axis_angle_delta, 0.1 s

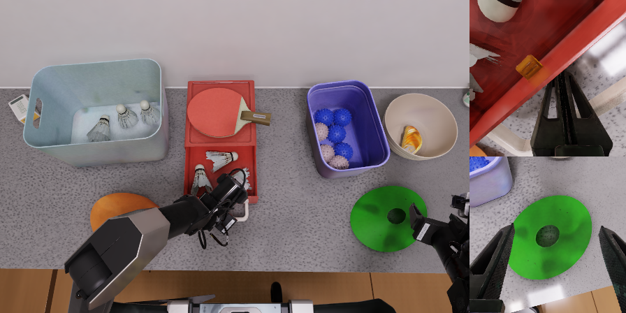R 248 -403 209, 71 -20 -67, -27 -96 0, 74. L 292 48 26, 25 -13 -96, -68 -73 -7, 4. Camera 121 6 873, 36 0 -93, 0 -100 0

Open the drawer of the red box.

right gripper: 7.4
left position: -3.4 -0.2 0.1; rotation: 0.38 0.59 -0.71 1.0; gripper: 0.3
